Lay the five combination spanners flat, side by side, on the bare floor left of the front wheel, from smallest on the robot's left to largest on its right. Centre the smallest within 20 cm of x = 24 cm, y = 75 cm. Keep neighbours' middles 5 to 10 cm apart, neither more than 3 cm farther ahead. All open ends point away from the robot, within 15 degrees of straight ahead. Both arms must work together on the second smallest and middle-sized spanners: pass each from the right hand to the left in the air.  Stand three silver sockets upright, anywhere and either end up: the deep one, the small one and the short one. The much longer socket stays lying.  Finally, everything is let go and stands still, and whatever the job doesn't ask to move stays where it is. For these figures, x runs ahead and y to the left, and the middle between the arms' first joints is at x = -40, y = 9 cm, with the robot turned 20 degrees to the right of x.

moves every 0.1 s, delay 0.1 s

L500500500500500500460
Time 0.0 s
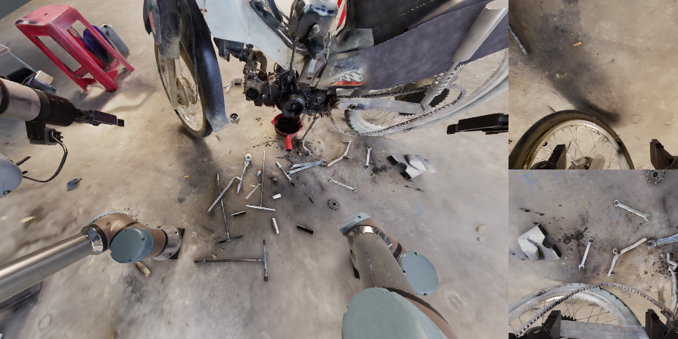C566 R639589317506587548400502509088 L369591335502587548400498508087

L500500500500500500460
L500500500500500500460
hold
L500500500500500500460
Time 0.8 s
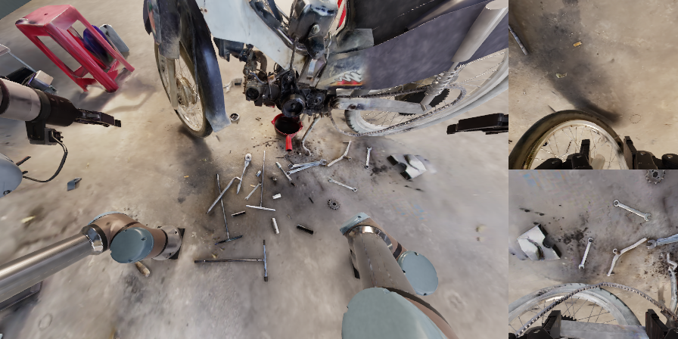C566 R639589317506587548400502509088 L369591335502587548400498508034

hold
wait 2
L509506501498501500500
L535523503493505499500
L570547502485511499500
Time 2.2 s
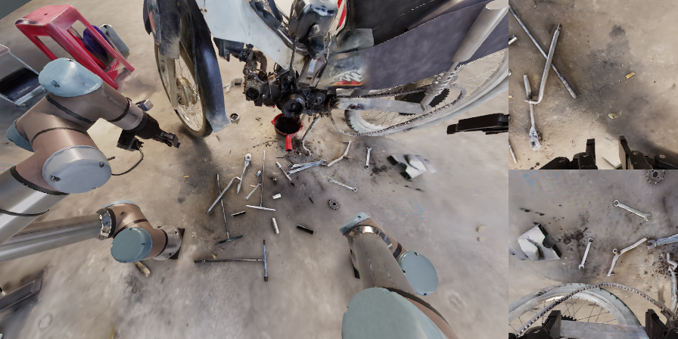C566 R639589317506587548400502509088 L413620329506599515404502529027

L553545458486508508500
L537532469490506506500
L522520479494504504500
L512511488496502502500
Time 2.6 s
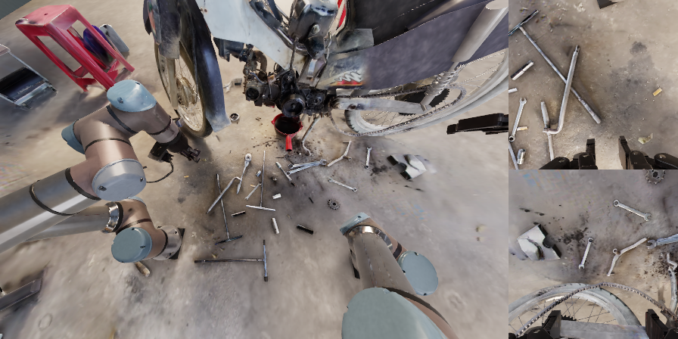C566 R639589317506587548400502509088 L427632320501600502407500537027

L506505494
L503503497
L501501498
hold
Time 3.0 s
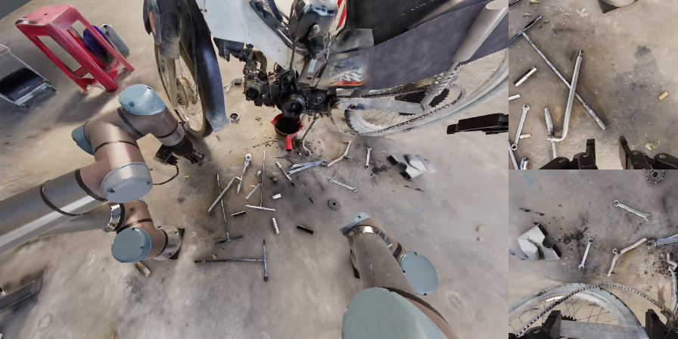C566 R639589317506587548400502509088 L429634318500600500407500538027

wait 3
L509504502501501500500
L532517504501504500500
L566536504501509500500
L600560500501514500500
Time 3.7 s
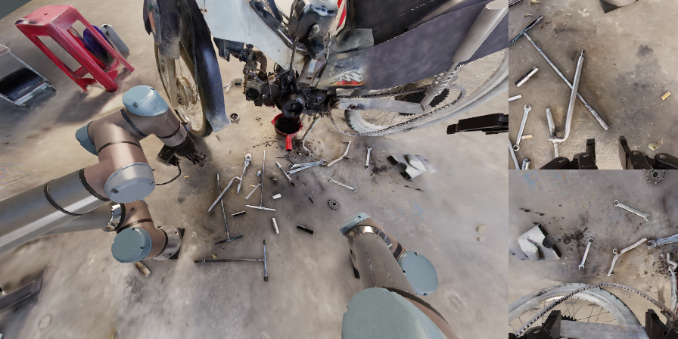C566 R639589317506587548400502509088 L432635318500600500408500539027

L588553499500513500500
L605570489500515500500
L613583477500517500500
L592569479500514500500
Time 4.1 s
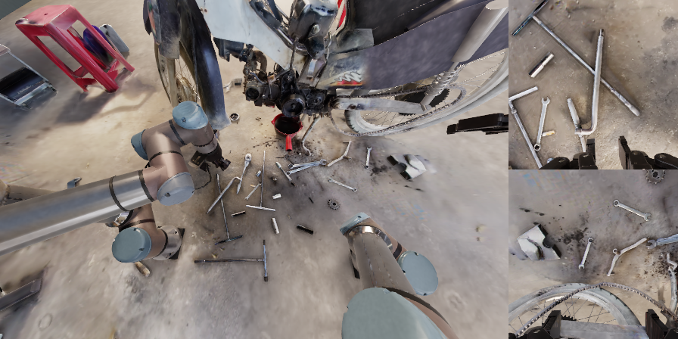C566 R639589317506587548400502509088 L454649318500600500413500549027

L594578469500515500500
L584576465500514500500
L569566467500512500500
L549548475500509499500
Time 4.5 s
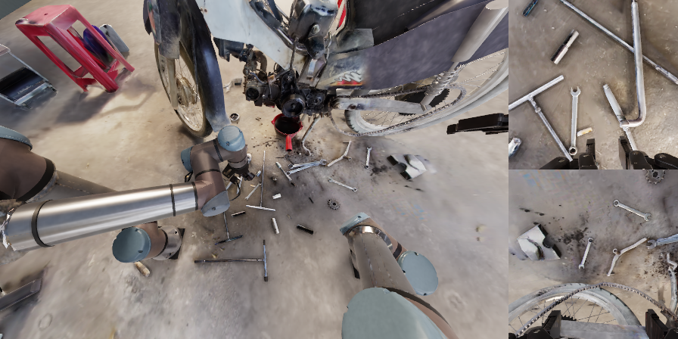C566 R639589317506587548400502509088 L480669311499600500420500560027

L529530484500505499500
L516516491
L507508496
L503504498
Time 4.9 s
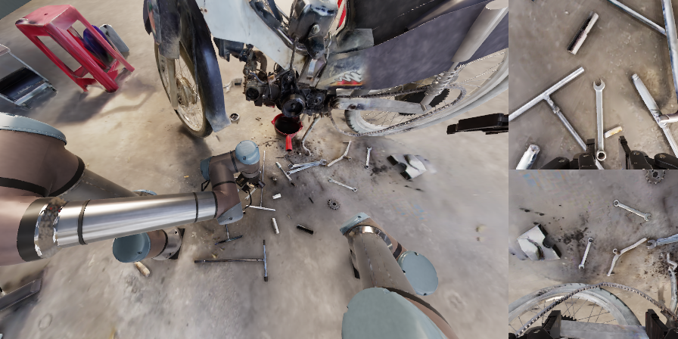C566 R639589317506587548400502509088 L487676308500600500423500564027

L501503499
hold
hold
hold
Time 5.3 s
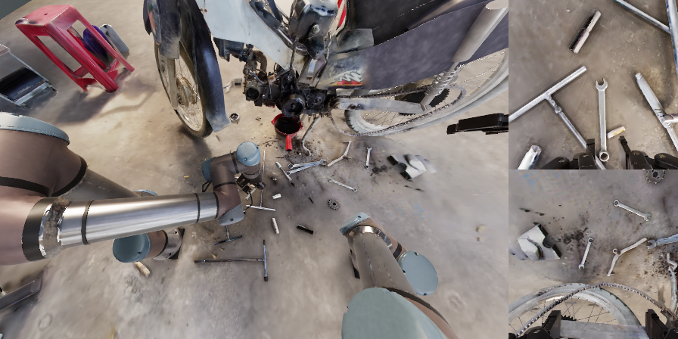C566 R639589317506587548400502509088 L487677307500600500423500564027

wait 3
L498511498
L494536492
L489560486
L487565484
L489552487
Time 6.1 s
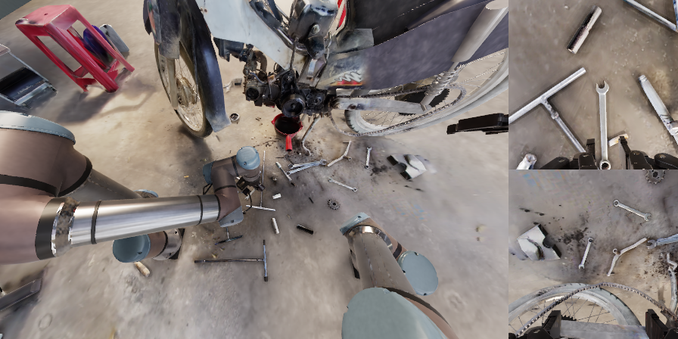C566 R639589317506587548400502509088 L486686305500600500423500564027

L492534491
L495519495
L497509497
L499504499
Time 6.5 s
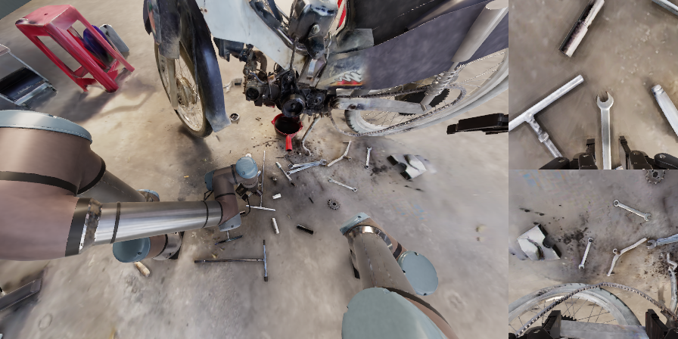C566 R639589317506587548400502509088 L484695303500600500423500564027

hold
L501498501
L501497501
L501496501
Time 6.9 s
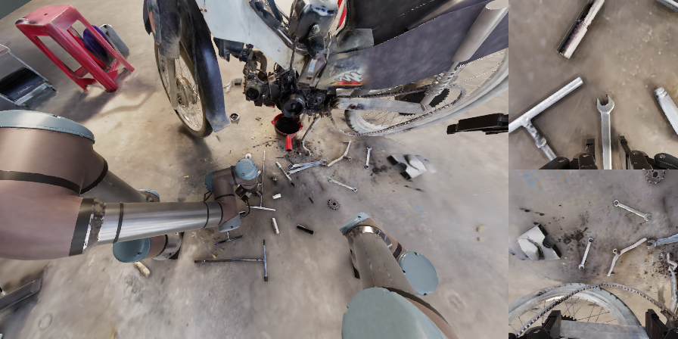C566 R639589317506587548400502509088 L484696302500600500423500564027

L501496501
L501497501
L501498501
hold
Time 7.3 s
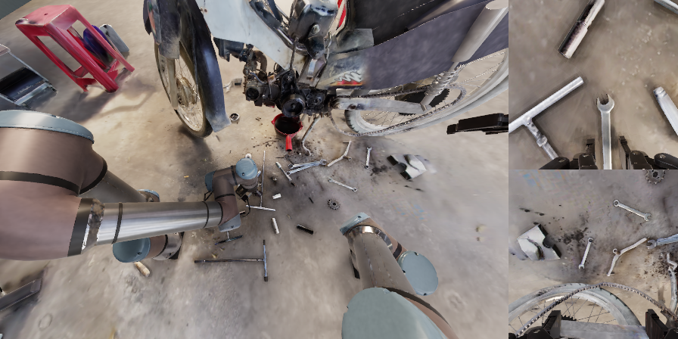C566 R639589317506587548400502509088 L484695303500600500423500564027

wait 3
L500503499
L500503499
L500503499
L499503499
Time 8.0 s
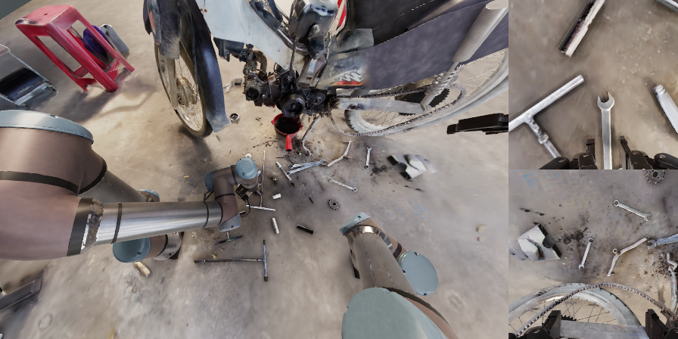C566 R639589317506587548400502509088 L484695303501600500423501564027

L499502499
L499502499
hold
hold
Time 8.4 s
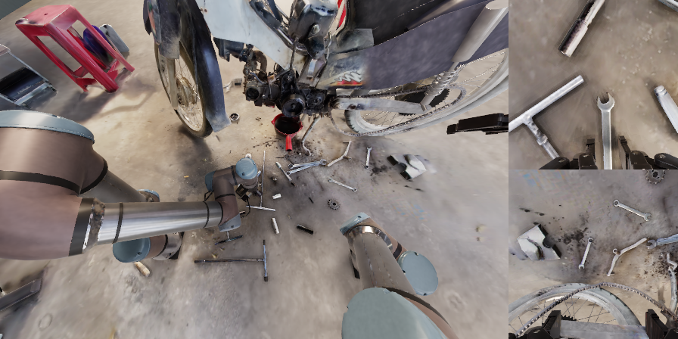C566 R639589317506587548400502509088 L484695303500600500423500564027

hold
hold
hold
hold
hold
hold
L500501500
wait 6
L500501500
hold
hold
hold
hold
hold
L500501500
hold
hold
hold
hold
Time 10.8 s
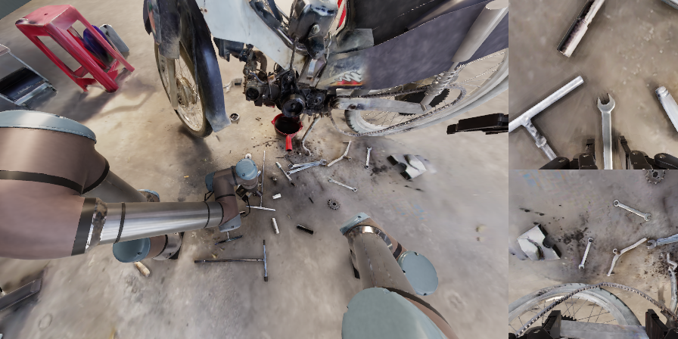C566 R639589317506587548400502509088 L484696303500600500423500564027

hold
hold
L500501500
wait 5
L500498500
L500496500
L500496500
L500496500
L501496501
L501497501
L501499501
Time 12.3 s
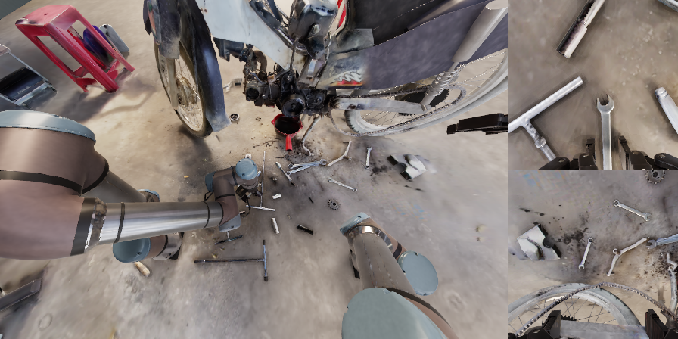C566 R639589317506587548400502509088 L484696302500600500423500564027

hold
hold
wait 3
L500501500500501501472
L499501500500501501472
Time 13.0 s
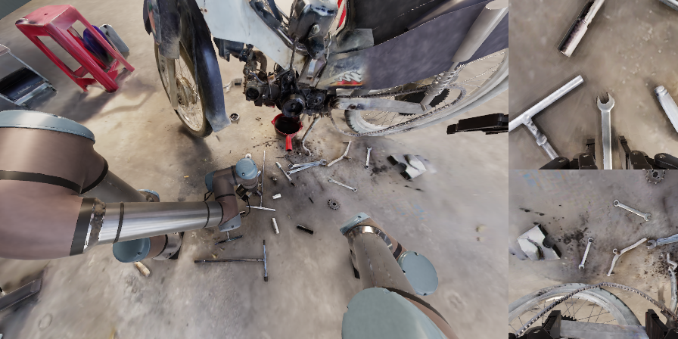C566 R639589317506587548400502509088 L484695303500600500423500564027

L499501500500501501472
hold
L500501500500500500484
L500500499500500500491
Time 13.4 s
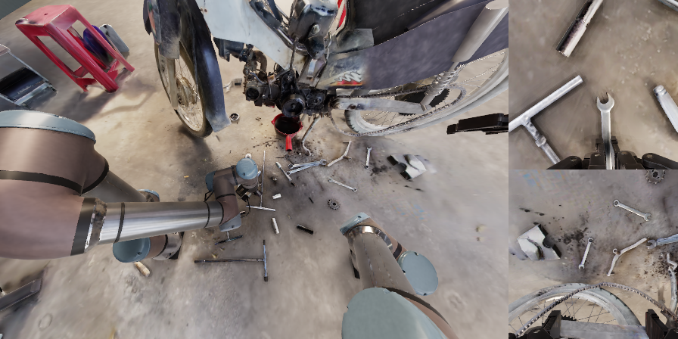C566 R639589317506587548400502509088 L484696303500600500424500564009

L498487500500501500491
L496475501500502500491
L480460505500508500491
L466449511500515499491
L450446516500521499491
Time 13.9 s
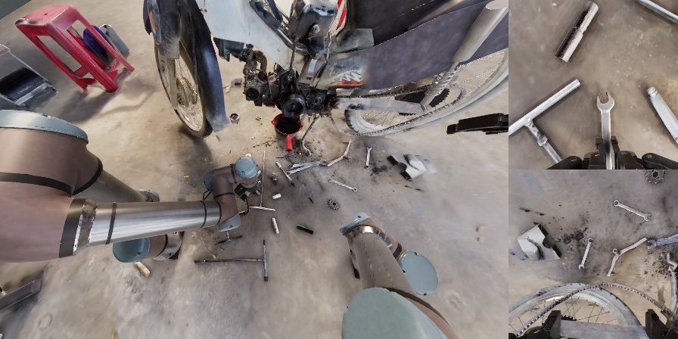C566 R639589317506587548400502509088 L482689303499600500426500567009

L438446518500526499491
L431448520500529500491
L427449521500531500491
L444461516500524500491
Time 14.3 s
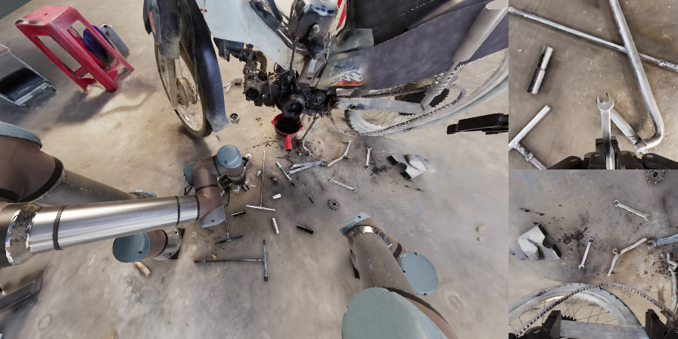C566 R639589317506587548400502509088 L467677308500600500443500582009

L443462516500524500491
L442461516500524500491
L436457518500527500491
L431453520500529499491
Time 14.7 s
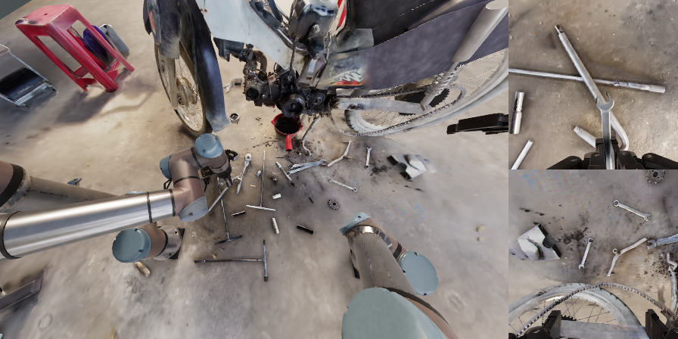C566 R639589317506587548400502509088 L455668311499600500459500591009

L427451521500531499491
L426450521500531499491
L444462516500524499491
L444461516500524500491
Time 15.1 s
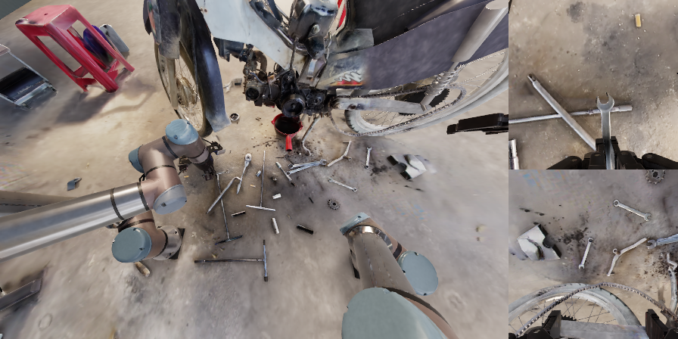C566 R639589317506587548400502509088 L438657316500600500483500598009

L442460516500525500491
L437456518500527500491
L431453520500529499491
L428451521500530499491
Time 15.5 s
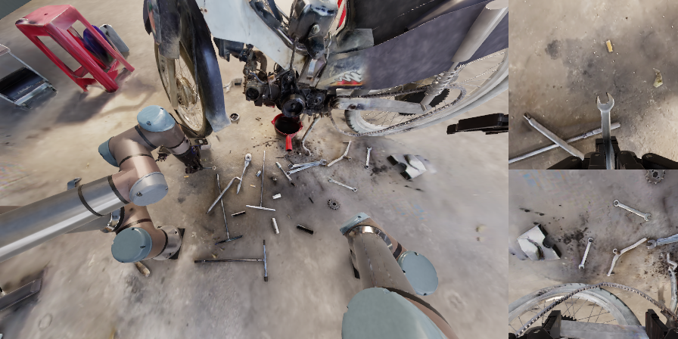C566 R639589317506587548400502509088 L423648319499600499504501600009

L427450521501531499491
L444461516501524499491
L444461515501524500491
L443460516500524500491
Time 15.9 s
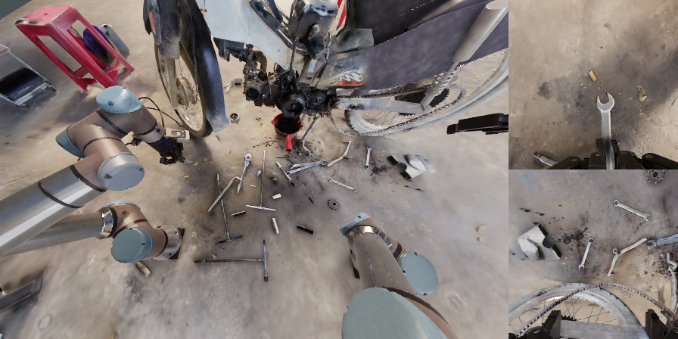C566 R639589317506587548400502509088 L407637324500600500528500596009

L445461516500524500491
L447463515500523500491
L461472511500517499491
L474482507500511499491
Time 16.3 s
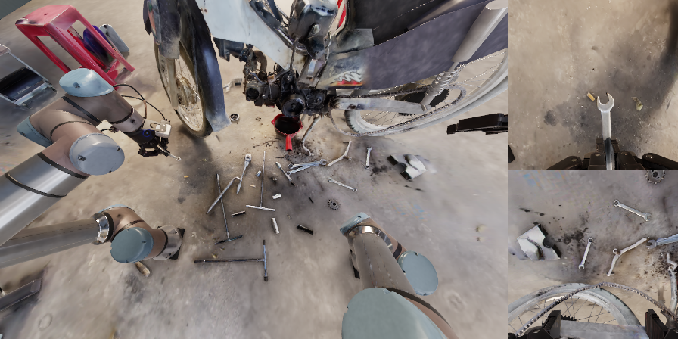C566 R639589317506587548400502509088 L393627328499600500548501588009

L485490504500506499491
L493495502
L497497501
hold
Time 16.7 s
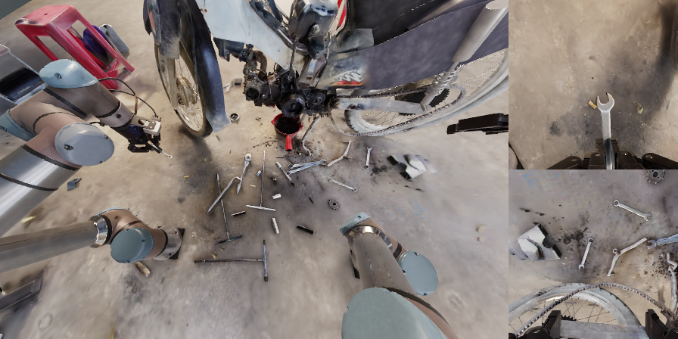C566 R639589317506587548400502509088 L389624329500600500552500585009

hold
hold
hold
hold
hold
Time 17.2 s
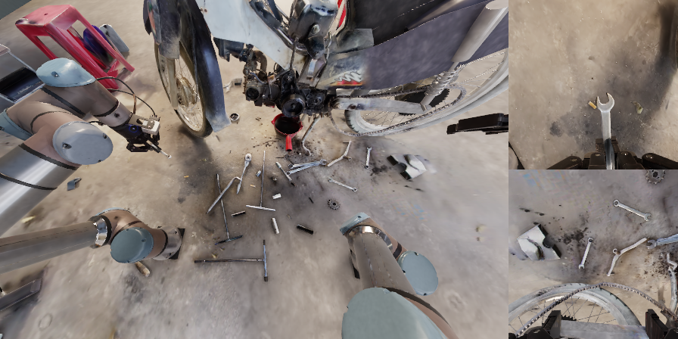C566 R639589317506587548400502509088 L389624329500600500553500585009

L500502501
L497504505500501501491
L493508512500503501491
L487513521500506501491
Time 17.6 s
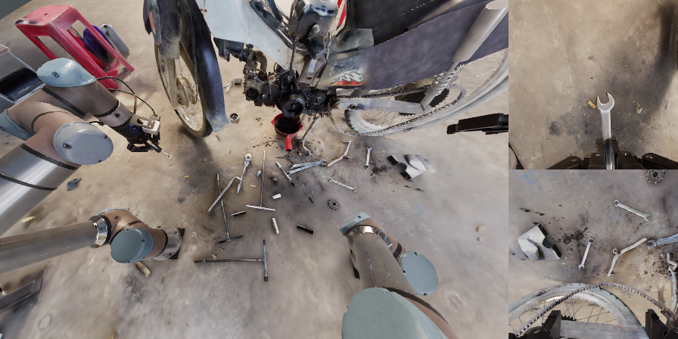C566 R639589317506587548400502509088 L389624329500600500553500585009

L480519530500508500491
L473524538500511500491
L465530545500513500491
L456536550500515500491
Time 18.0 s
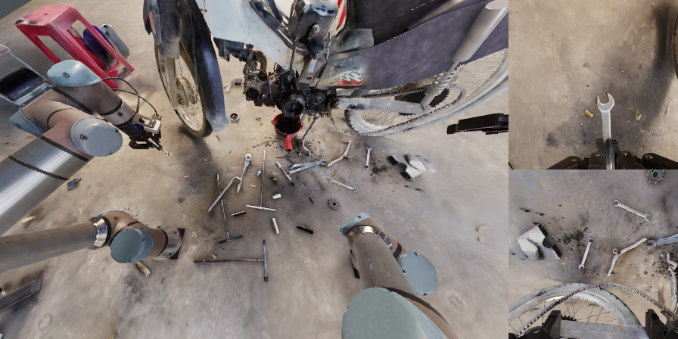C566 R639589317506587548400502509088 L385628335500600500558500582009

L447542553500516500491
L437549554500517500491
L427555553500519500491
L417560550500520500491
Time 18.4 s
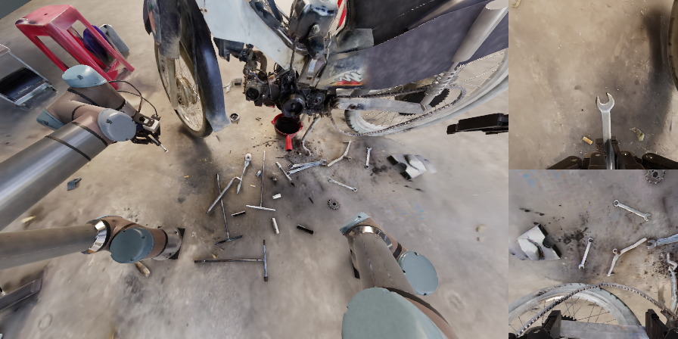C566 R639589317506587548400502509088 L371640349500600500569500572009

L409565545500520500491
L401569539500521500491
L396572531500521500491
L419556521500516500491
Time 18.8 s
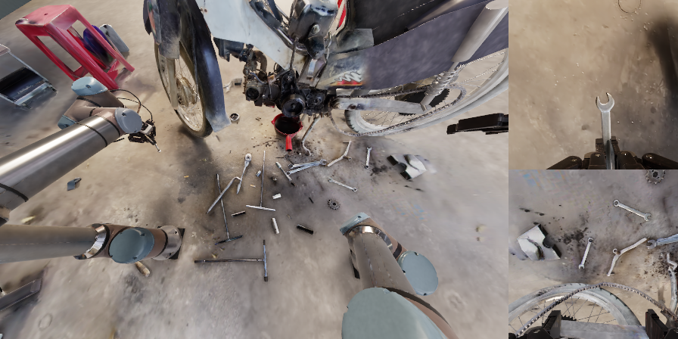C566 R639589317506587548400502509088 L352653358500600500579500561009

L417557514500516500491
L416558507500515500491
L409563501500516500491
L406566495500517500491
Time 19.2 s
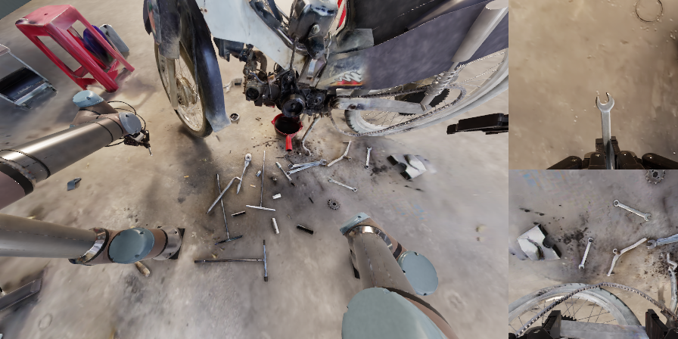C566 R639589317506587548400502509088 L329669362500600500587500549009

L407565490500517500491
L413562485500516500491
L423556482500514500491
L434549481500512500491
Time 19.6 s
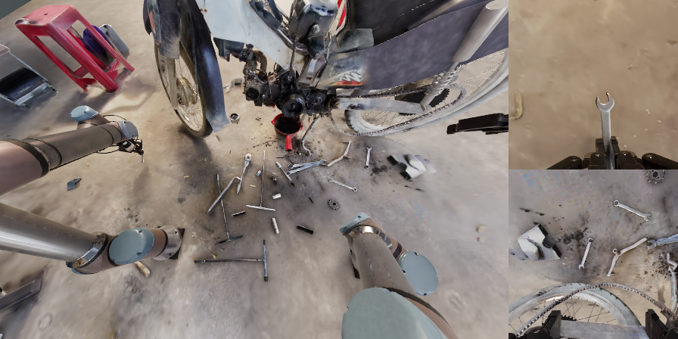C566 R639589317506587548400502509088 L310683360500600500593500538009

L447540483500509500491
L462529486500507500491
L475519491500504500491
L485511494
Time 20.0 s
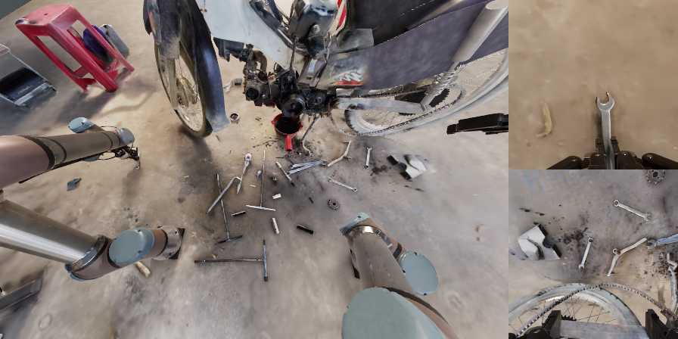C566 R639589317506587548400502509088 L297693356500600500595500530009

L492506497
L495503498
L497502499
L498501499
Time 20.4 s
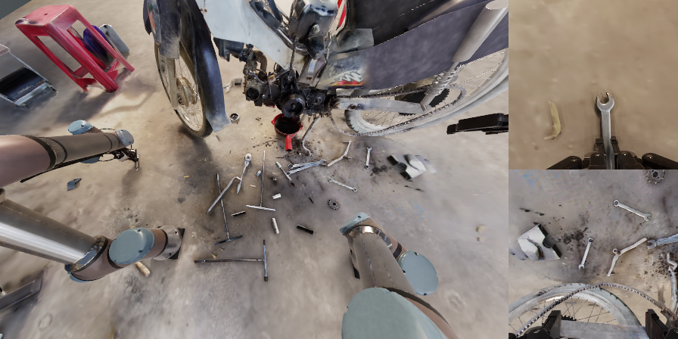C566 R639589317506587548400502509088 L294695355500600500596500529009

hold
hold
hold
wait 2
L501499501500500500521
